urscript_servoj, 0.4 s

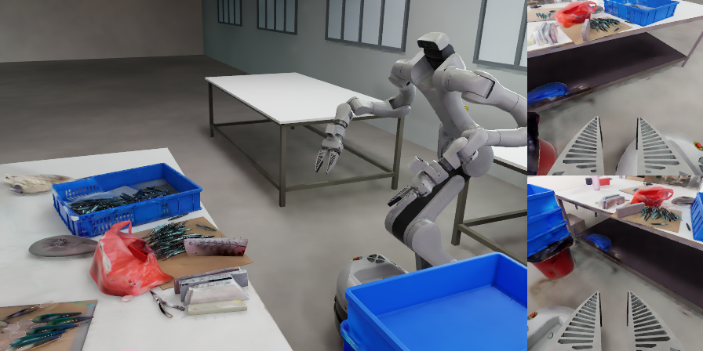R joints -96 -32 28 -143 14 -46 44, 377 -226 150, 57 48 -67, 64 -77 0, 44. L joints 116 16 -21 -159 -8 47 -26, 293 216 133, 64 -30 -71, -42 -91 0, 61. Base. Camera 1364 1665 895, -32 -88 -34, -94 34 0
servoj([-1.6710, -0.5525, 0.4839, -2.4983, 0.2440, -0.7973, 0.7601]) # right
rq_move(162) # right
servoj([2.0215, 0.2811, -0.3697, -2.7778, -0.1346, 0.8194, -0.4493]) # left
rq_move(126) # left
set_base([0.000, 0.000, 0.0000])

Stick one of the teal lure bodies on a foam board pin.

rq_move(160) # right
rq_move(123) # left
set_base([0.019, -0.002, 0.0029])
